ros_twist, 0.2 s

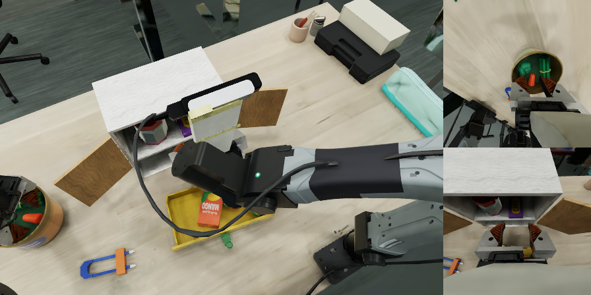R 338 -37 131, 80 -3 -60, -4 -100 0, 74. L 373 353 81, 0 -1 -100, 85 -53 0, 43. Camera 66 58 659, 41 -21 -89, -46 -89 0

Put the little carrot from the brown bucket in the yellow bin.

right_twist: {linear: {x: 0.000, y: 0.000, z: 0.000}, angular: {x: 0.00, y: 0.00, z: 0.00}}
right_gripper: {position: 0.075}
left_twist: {linear: {x: 0.000, y: 0.000, z: 0.000}, angular: {x: 0.00, y: 0.00, z: 0.00}}
left_gripper: {position: 0.038}
